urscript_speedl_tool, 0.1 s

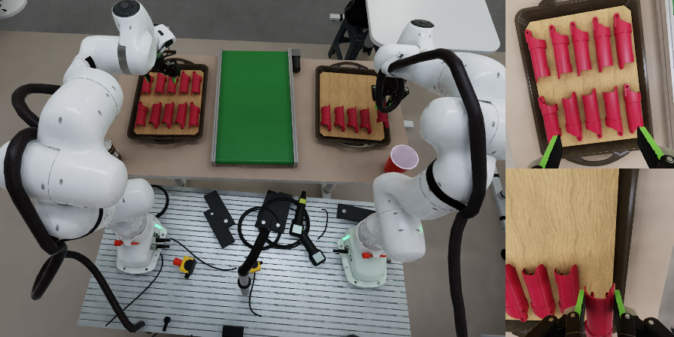R 522 1008 742, -1 98 -18, 100 -1 -9, 37. L -308 885 754, 1 99 14, 100 0 -4, 88. Camera 1085, 1 91 42, 100 -1 0

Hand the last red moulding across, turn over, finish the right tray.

speedl(in_tool([0.016, 0.001, 0.084, 0.00, 0.00, 0.00]), a=5) # right
rq_move(255) # right
speedl(in_tool([0.000, 0.000, 0.000, 0.00, 0.00, 0.00]), a=5) # left
rq_move(0) # left
